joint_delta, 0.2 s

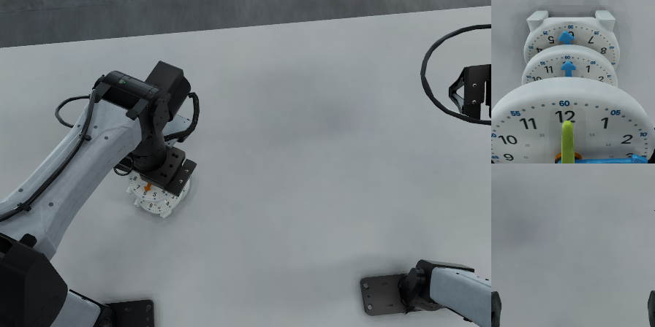R joints -13 77 98 -84 -6 -12, 277 -345 302, 47 0 -88, 1 -100 0, 98. L joints -29 102 82 -81 -2 1, 248 168 109, -14 12 -98, -50 -86 -3, 93. Camera 55 20 802, 28 -3 -96, -10 -100 0

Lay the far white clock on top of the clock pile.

R500500500500500500501 L510500518495508512490
